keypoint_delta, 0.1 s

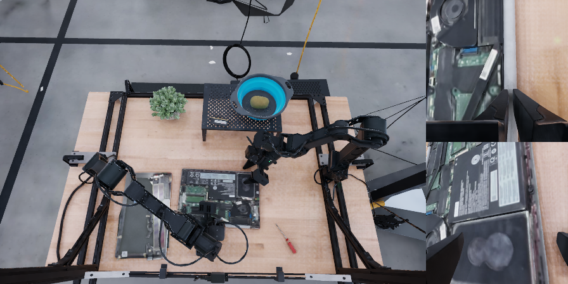R 137 1016 300, -64 68 -35, 6 50 86, 80. L 14 1025 106, 49 85 22, -6 28 -96, 4. Camera 1049, 0 92 40, 100 0 0

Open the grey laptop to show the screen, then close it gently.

R495485495505508499509507509 L501498498498499506497502497
